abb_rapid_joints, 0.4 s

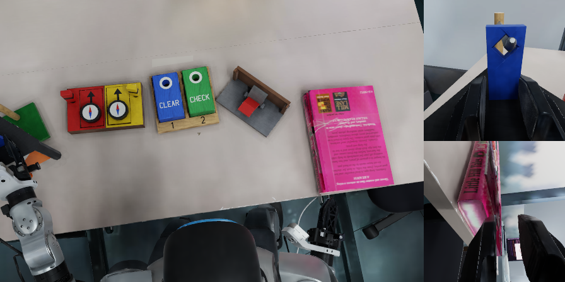R joints 53 -38 22 -29 -43 26 -55, 120 -261 48, 95 -32 -4, -1 -14 99, 18. L joints 9 41 35 -18 -48 17 10, 291 392 172, 92 38 2, 38 -92 1, 26. Camera 81 0 921, 22 -2 -97, -10 -100 0
T_ROB_R: MoveAbsJ [53.0,-38.5,21.8,-28.8,-43.1,25.9,-55.2], vmax, fine, tool0;
T_ROB_R: g_MoveTo 18.4;
T_ROB_L: MoveAbsJ [9.2,40.6,35.0,-18.4,-47.7,17.4,9.8], vmax, fine, tool0;
T_ROB_L: g_MoveTo 26.1;

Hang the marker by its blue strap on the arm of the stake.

T_ROB_R: MoveAbsJ [53.2,-38.4,21.8,-28.6,-43.0,25.9,-55.2], vmax, fine, tool0;
T_ROB_R: g_MoveTo 19.6;
T_ROB_L: MoveAbsJ [5.2,41.9,33.1,-13.6,-46.5,16.7,8.6], vmax, fine, tool0;
T_ROB_L: g_MoveTo 11.9;
